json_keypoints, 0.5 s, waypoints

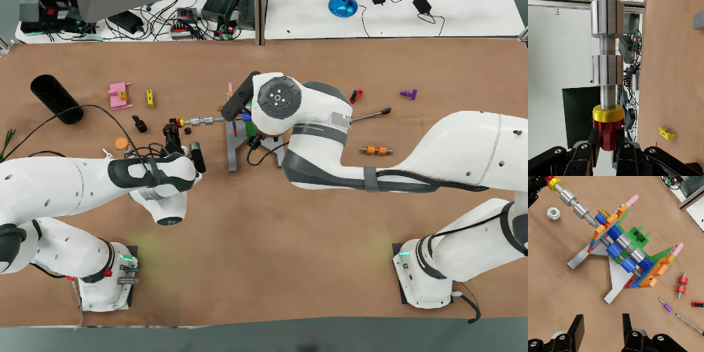R 282 -6 412, 40 6 -91, 73 -62 28, 44. L 406 292 238, 98 9 -18, -18 -2 -98, 17. Camera -177 3 1172, 39 0 -92, -1 -100 0
{"right": {"points": [233.3, -13.2, 521.9, 258.1, 14.3, 403.3, 305.1, -25.4, 421.3]}, "left": {"points": [288.1, 281.7, 259.8, 402.2, 291.9, 219.4, 409.0, 292.5, 255.9]}}

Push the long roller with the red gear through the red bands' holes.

{"right": {"points": [233.3, -13.0, 521.8, 258.2, 14.6, 403.3, 305.2, -25.3, 421.3]}, "left": {"points": [291.3, 247.5, 258.3, 406.8, 257.3, 225.6, 410.6, 257.6, 245.4]}}
